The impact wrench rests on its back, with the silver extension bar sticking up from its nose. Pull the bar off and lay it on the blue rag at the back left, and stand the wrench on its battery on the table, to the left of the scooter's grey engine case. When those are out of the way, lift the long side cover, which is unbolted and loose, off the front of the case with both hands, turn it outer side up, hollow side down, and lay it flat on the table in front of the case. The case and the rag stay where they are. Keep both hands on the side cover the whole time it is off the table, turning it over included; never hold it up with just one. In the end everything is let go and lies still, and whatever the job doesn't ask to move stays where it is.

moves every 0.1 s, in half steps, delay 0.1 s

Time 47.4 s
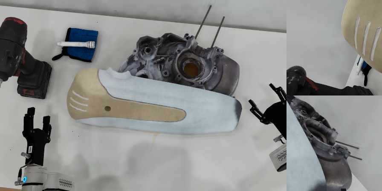C574 R580699308464538585562442552062e592619249 L428705298498518598527595483061e416647186

R499510468494486477500 L507492495482520527500
R497510468494486477500 L507492495482520527500
R499512468494488475500 L507492495480520528500
R499514468494488475500 L510490496480520526500
R499514470494488477500 L510492496480520526500
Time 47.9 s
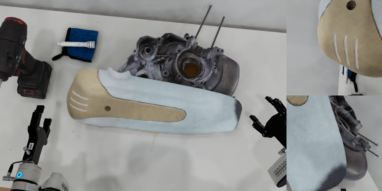C574 R579703299464551578540433562062e591615252 L432702297509535593497594465061e411641179

R499514470494486477500 L512496496480522524500
R497516470492486477500 L514496498479522520500
R497508484496494487500 L508498501488514510500
R496508487496494488500 L509504507488514500500
R497510480495492485500 L506508511484518499500
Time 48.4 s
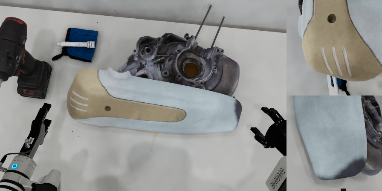C574 R579706293466560573524431568062e589612255 L434702297517549585479586455061e411639176

R496512478495492485500 L503502516486518500500
R496506488499496492500 L502500510492512501500
R496506490499496494500 L500502510494508499500
R498506490497496492500 L498504511491508495500e458484538
R498508486496494490500 L498506512491512495500
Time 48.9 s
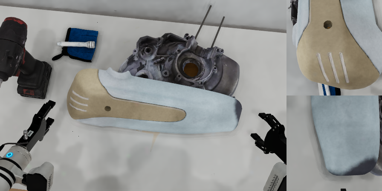C574 R578708290469565569513431571062e587612256 L435703299528557577475582449061e400636185

R496508488498494490500 L500508510491512495500
R496508487496496490500 L494506515491510497500e444460564
R496506490497498494500 L494502513494508499500
R499502496 L493498509
L495496505e502502498
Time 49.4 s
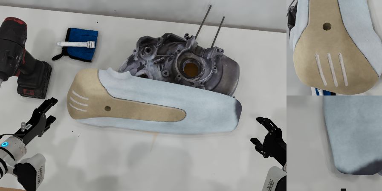C574 R578709287471568567506431572062e585611258 L436705301536561570474579445061e388628197

Le509508490
hold
hold
hold
hold
